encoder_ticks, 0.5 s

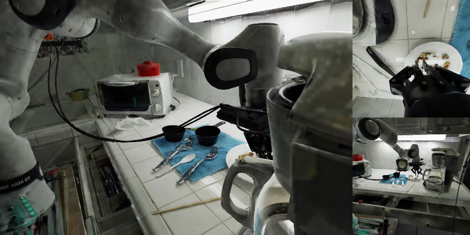R joints -24 35 -14 -90 6 130 -32, 585 -422 43, 4 -10 -99, 8 99 -9, 22. Camera 162 -696 374, 47 81 -36, 85 -52 -7
1778,2447,1892,1025,2111,3528,1681,22

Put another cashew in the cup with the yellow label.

1775,2462,1895,1036,2112,3545,1678,22
